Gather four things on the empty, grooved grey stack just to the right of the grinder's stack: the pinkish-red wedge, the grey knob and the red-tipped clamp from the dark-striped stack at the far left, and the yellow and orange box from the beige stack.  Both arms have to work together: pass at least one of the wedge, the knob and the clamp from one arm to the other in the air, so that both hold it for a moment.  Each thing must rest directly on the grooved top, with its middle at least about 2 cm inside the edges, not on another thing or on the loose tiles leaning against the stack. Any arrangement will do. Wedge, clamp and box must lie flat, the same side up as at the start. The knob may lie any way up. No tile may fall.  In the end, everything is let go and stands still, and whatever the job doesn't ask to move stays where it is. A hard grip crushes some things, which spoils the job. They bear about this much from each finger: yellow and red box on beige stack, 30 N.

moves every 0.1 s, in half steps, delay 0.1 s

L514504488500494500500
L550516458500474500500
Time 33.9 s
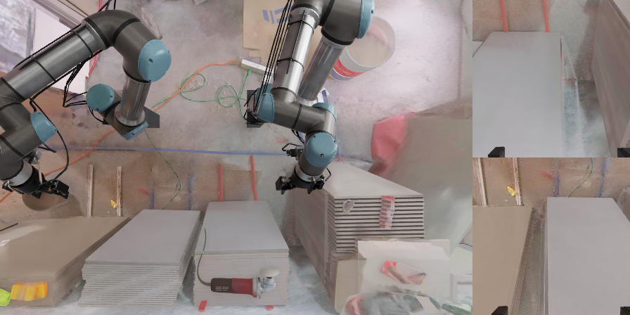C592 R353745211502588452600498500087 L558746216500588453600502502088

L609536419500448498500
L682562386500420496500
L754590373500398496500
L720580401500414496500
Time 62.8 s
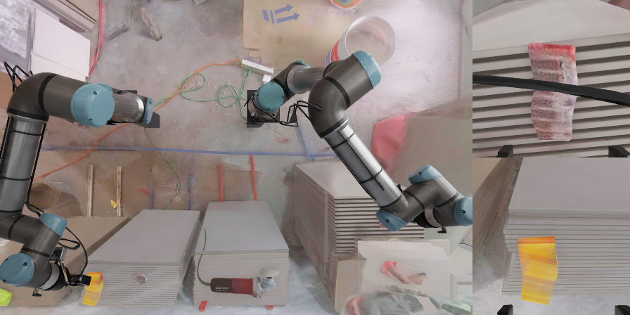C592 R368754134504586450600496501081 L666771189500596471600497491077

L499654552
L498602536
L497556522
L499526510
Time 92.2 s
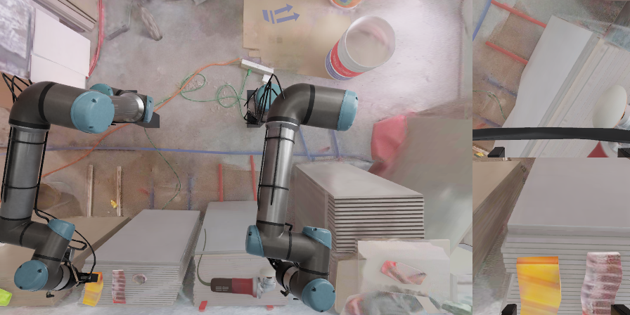C592 R369765133500590457600501501075 L544746149480597484560499420088

L691500405497406492500
L706500413495402493500
L722500421493398493500
L752500423491386495500
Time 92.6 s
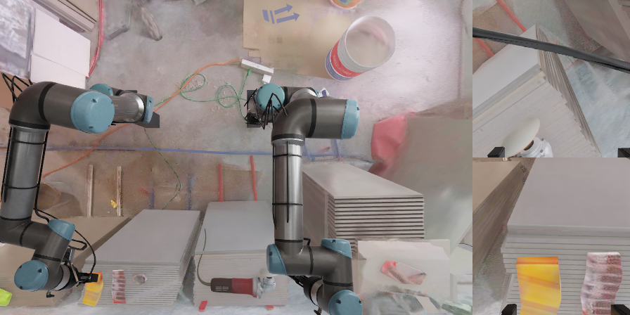C592 R369765133500590457600500501075 L573746136494597476590495457088

L705502441492408497500
L720502449488404497500
L733502459486400496500
L758502468482392496500
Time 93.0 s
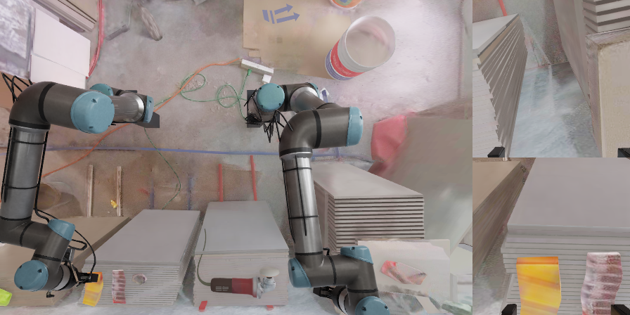C592 R369765133500590457600500501075 L596746129505596472599493492088

L706502477486412496500
L715502489484410498500
L716504499482410498500
L729504507480406498500
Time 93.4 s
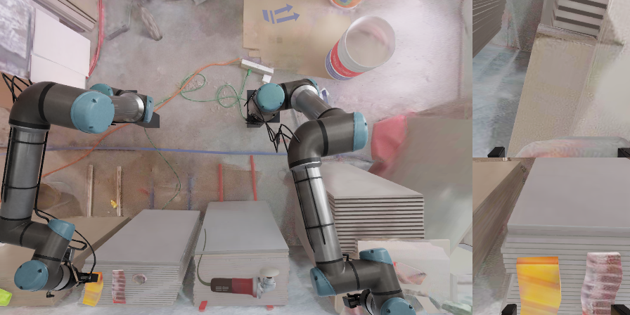C592 R369765133500590457600500501075 L623746127518594470594492532088

L732504515478406497500
L723504524478412497500
L702504529478420497500
L674504530480432498500
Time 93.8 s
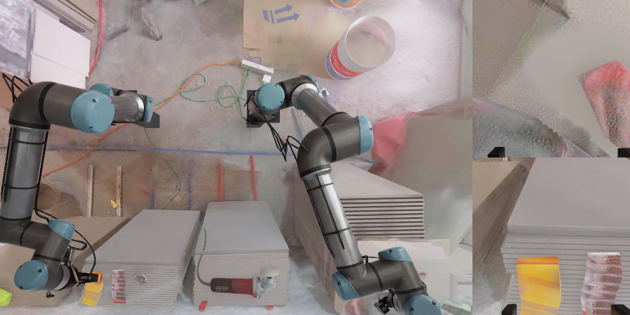C592 R369765133500591457600500501075 L650746129530591471575496565088

L638504527484444498500
L600504521488460499500
L565502514492474499500
L537502509496486500500
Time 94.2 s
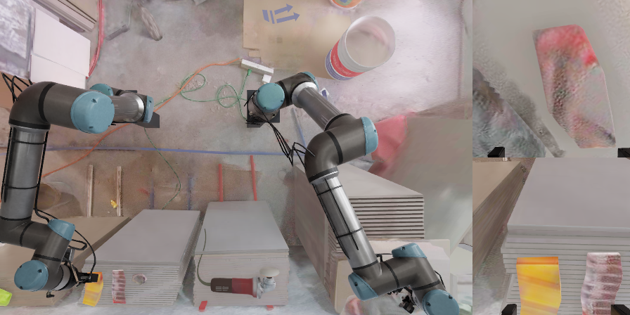C592 R369765133500591457600500501075 L666747132537589473559500581088

L520502504498492500500
L510502501
L506502501
L504502500
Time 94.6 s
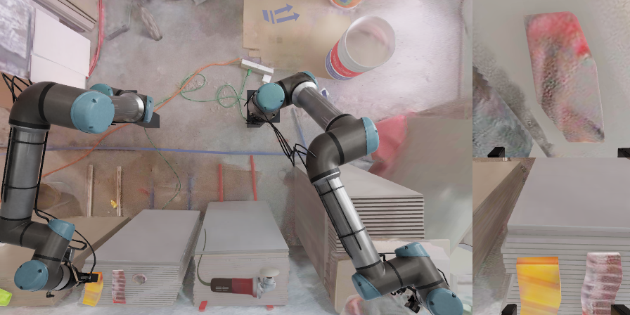C592 R369765133500591457600500501075 L668746132538588473557501582088

hold
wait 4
L493510505499494496500
L489518511497488494500
L484526516497482490500
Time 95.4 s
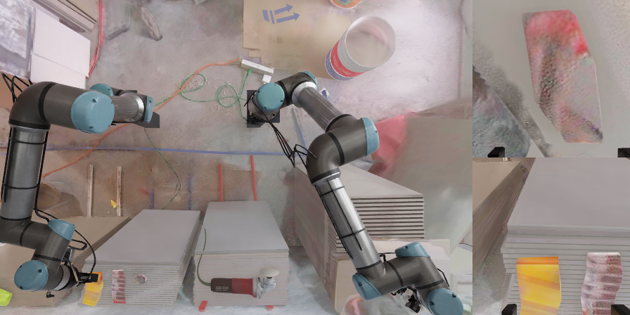C592 R369765133500591457600500501075 L669748133539588474555500583088

L480526518495480489500
L479530520495478489500
L479532520495478489500
L479534520495478489500
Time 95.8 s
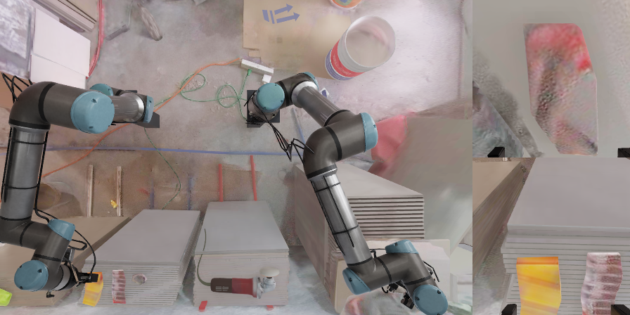C592 R369765133500591457600500501075 L666752135546586477547499588088

L482530516495482491500
L484532514495484491500
L486534512497486494500
L488538513497488494500
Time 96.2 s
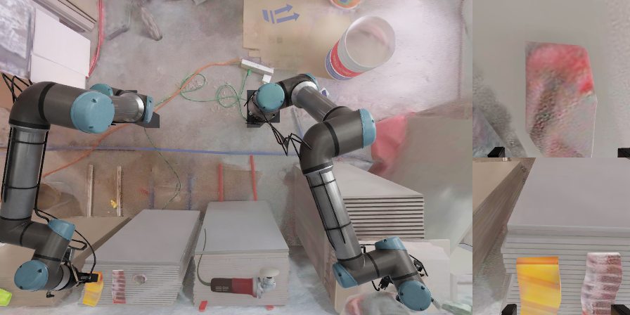C592 R369765133500591457600500501075 L664757137550584479540499592088

L491530509497490496500
L493532507499494496500
L494534503
L496538501
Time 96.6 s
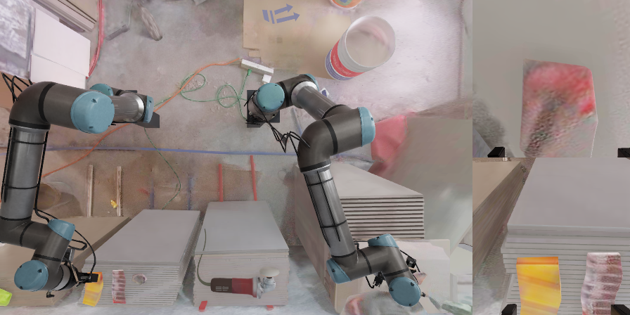C592 R369765133500591457600500501075 L664760138552583480537499593088

L496542500
L496538500
L498534500
L498528500
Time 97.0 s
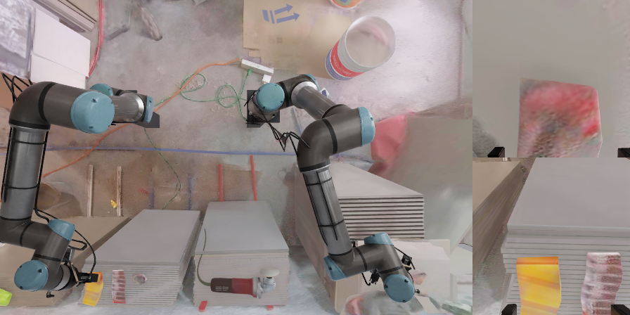C592 R369765133500591457600500501075 L664766138553583480537498593088

L498522500
L498514500498500500460
L498508500500500500460
L498502500500500500460
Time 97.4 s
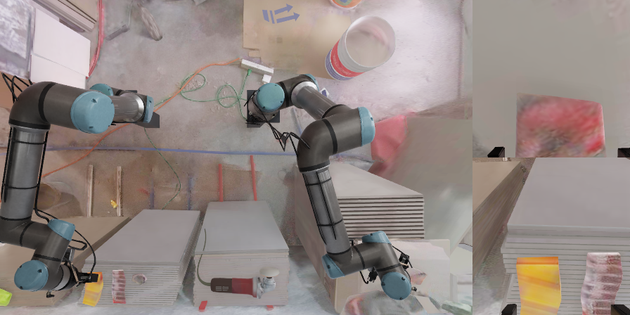C592 R369765133500591457600500501075 L664768138553583480537499593088

hold
L498498500500500500460
L498498500500500500460
L498498500500500500460
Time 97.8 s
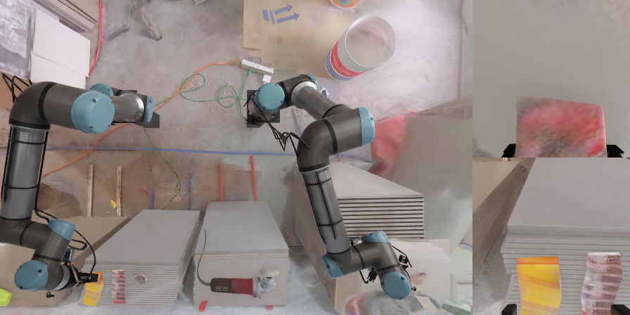C592 R369765133500591457600500501075 L664768138553583480537499593070

L498498500500500500460
L496474500
L494450499
L462420501
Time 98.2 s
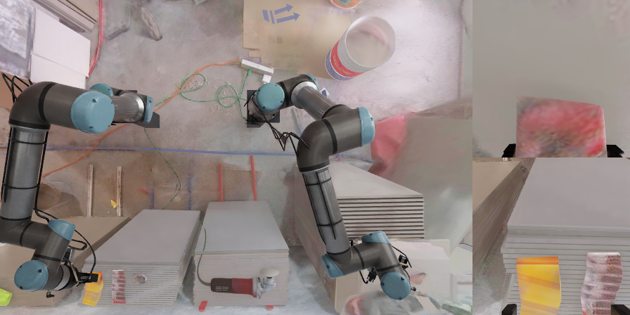C592 R369765133500591457600500501075 L663766138553583481537498593070

L429396503
L392386507
L368382508
L392408509
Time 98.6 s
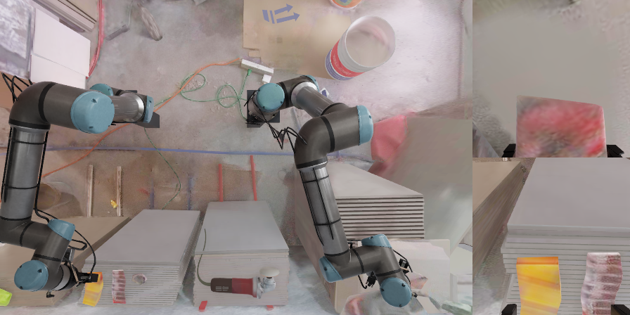C592 R369765133500591457600500501075 L654755138553583480537498593070

L384408510
L380408509
L366400509
L352392510
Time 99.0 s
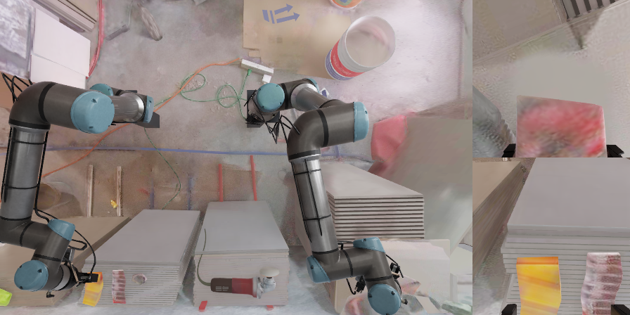C592 R369765133500591457600500501075 L637743139553583481537498593070

L384414508
L400426508
L416438508
L441454505
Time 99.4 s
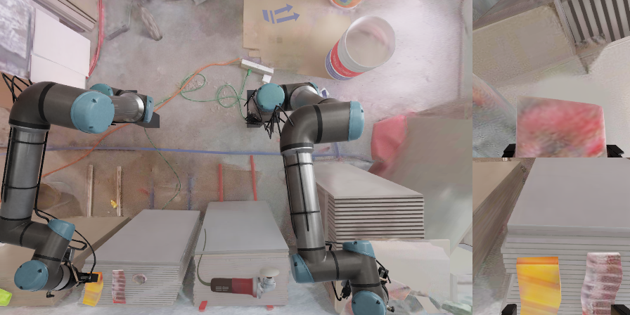C592 R369765133500591457600500501075 L625734140553583480537498593070

L461468503
L480480501
L490490501
L496494501
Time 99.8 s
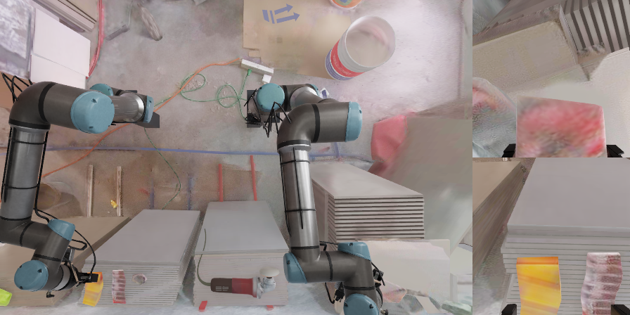C592 R369765133500591457600500501075 L620731140553583480537498593070

hold
hold
hold
hold
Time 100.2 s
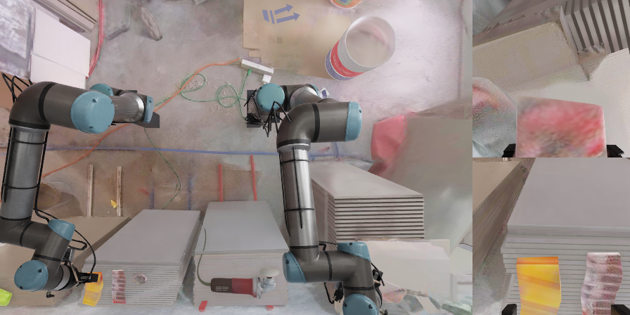C592 R369765133500591457600500501075 L620730141553582480537499593070

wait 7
L493502495500504502490
L470510484501512504490
L434524467505526507490
L388538448509542509490
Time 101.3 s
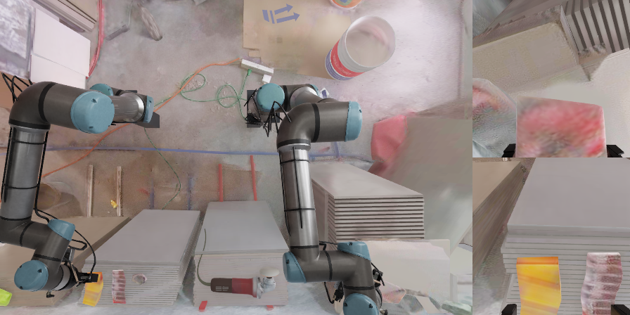C592 R369765133500591457600500501075 L617732139551583479541498591070

L337552431511560511490
L288564419512578516490
L243574415514594516490
L289558433510576513490
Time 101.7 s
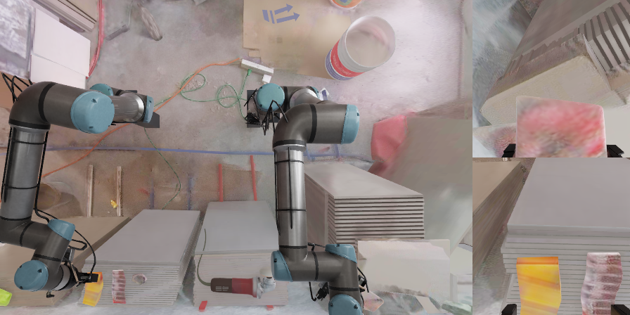C592 R369765133500591457600500501075 L594739130538587470566497575070

L258562439510588513490
L224566447510598513490
L275552462507582511490
L234558469507596511490
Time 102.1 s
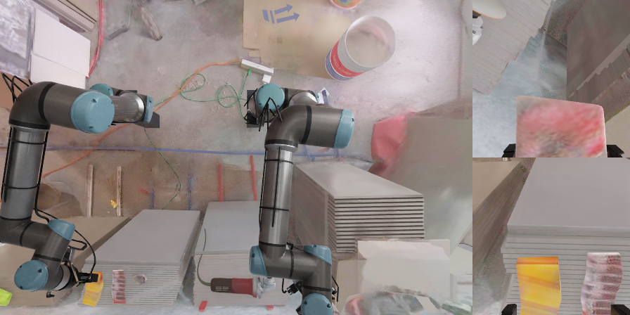C592 R369765133500591457600500501075 L569746123523590463587498550070

L301540481503572508490
L253546491501588510490
L211552506499604510490
L259542508499586510490
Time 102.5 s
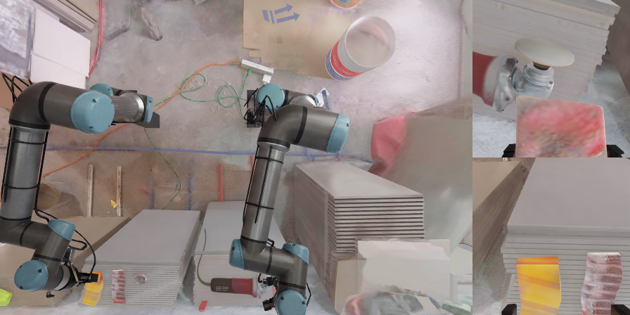C592 R369765133500591457600500501075 L541752121506591460598501517070

L225544526495602509490
L297530525495576507490
L263532545493590509490
L236534564489600511490
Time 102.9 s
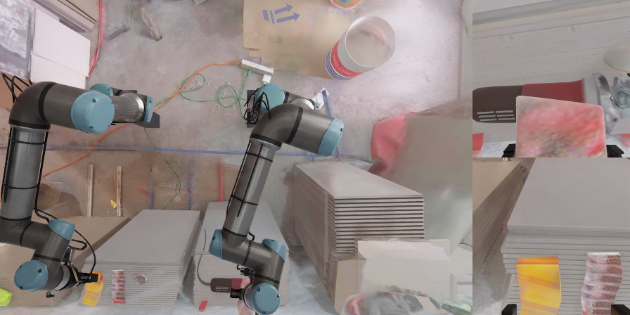C592 R369765133500591457600500501075 L511757123487591460598505479070

L283526557491582509490
L263526575487592510490
L261524591484594512490
L311518575487574510490
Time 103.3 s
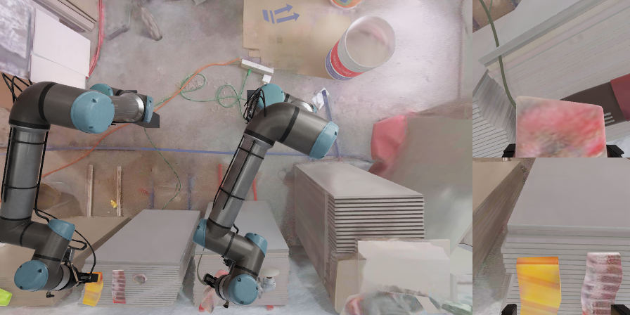C592 R369765133500591457600500501075 L483761131469588464583507444070

L309516589485578510490
L321514592485574510490
L329512595482572512490
L350508590485564510490
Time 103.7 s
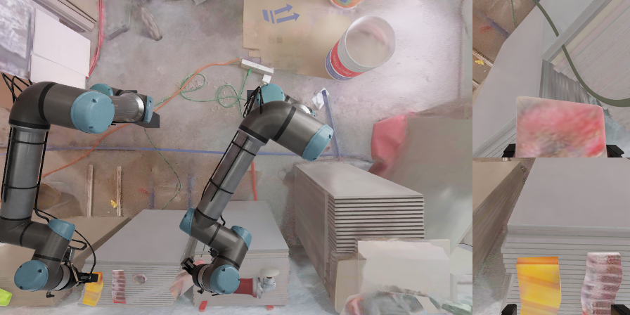C592 R369765133500591457600500501075 L460763141454584472560506421070

L386506572487550508490
L425502549491534507490
L456500531496520503490
L476498517498510502490
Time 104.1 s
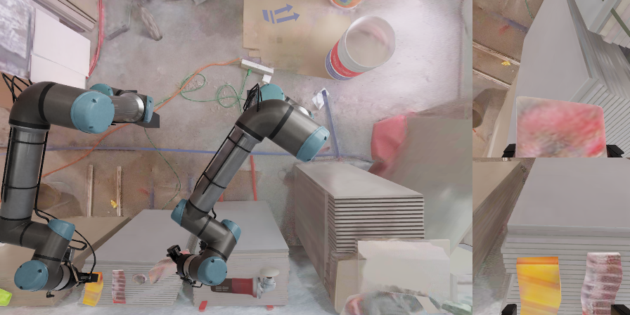C592 R369765133500591457600500501075 L448764149447581477544503410070

L487498508
L493498505
L496498503
L498498504
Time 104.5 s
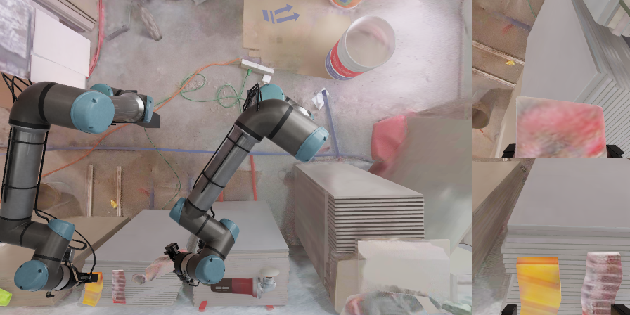C592 R369765133500591457600500501075 L446764150446581478542503409070

hold
hold
hold
hold
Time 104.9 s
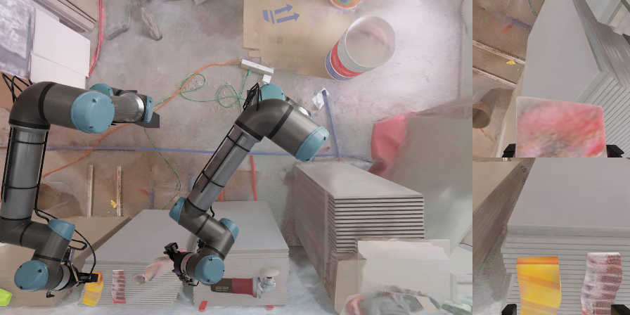C592 R369765133500591457600500501075 L446764150446581478542503409070

hold
L492510481
L474536434
L453576373
L437622315
L445610340
L445638324
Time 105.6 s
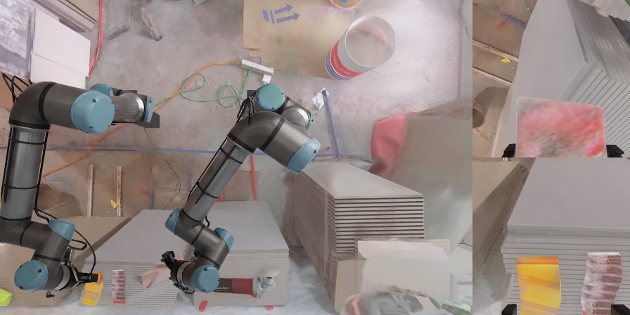C592 R369765133500591457600500501075 L440773135446581478542503409070

L454648333
L464636356
L475604396
L486568434
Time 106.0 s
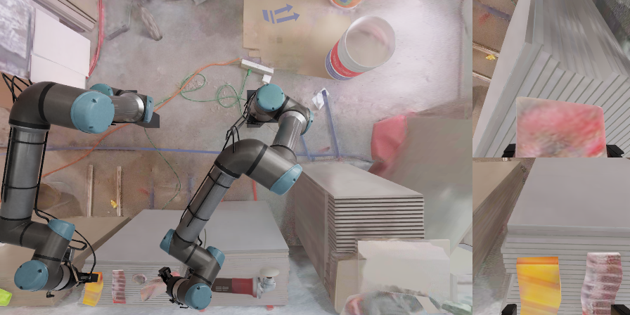C592 R369765133500591457600500501075 L435788117446581478542503409070

L494540465
L498520482
L499512490
L501506494
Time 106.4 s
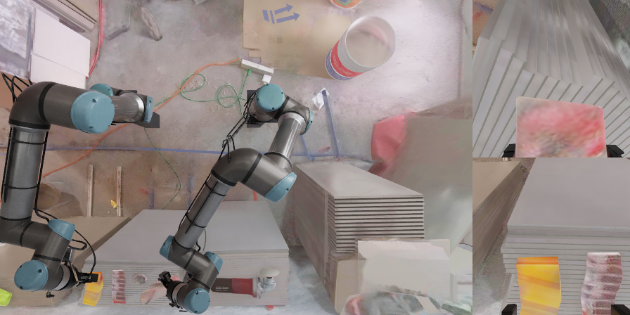C592 R369765133500591457600500501075 L434793113446581478542503409070

L500504496
hold
hold
hold
